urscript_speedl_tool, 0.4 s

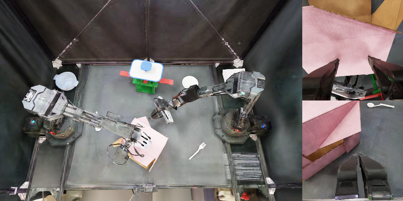R 7 960 336, -80 49 -34, -39 1 92, 0. L -46 881 216, 10 98 15, -83 0 55, 58. Camera 1033, 1 91 42, 100 -1 0

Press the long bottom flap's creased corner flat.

speedl(in_tool([0.123, -0.008, -0.080, 0.10, -0.41, -0.33]), a=5) # right
rq_move(255) # right
speedl(in_tool([0.000, 0.000, 0.000, 0.00, 0.00, 0.00]), a=5) # left
rq_move(53) # left
